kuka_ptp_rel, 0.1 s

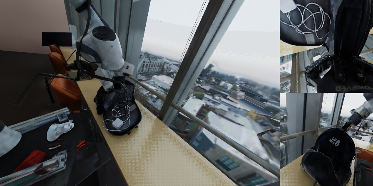R joints 5 -3 -6 -141 59 155 -55, 564 17 263, 46 37 -81, -13 93 35, 9. Camera 315 -433 522, 60 63 -49, 78 -58 21

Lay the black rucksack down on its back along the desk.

PTP_REL {A1 -0.15, A2 0.20, A3 -0.21, A4 0.08, A5 0.30, A6 -0.33, A7 -0.49}
GRIP(0.1)
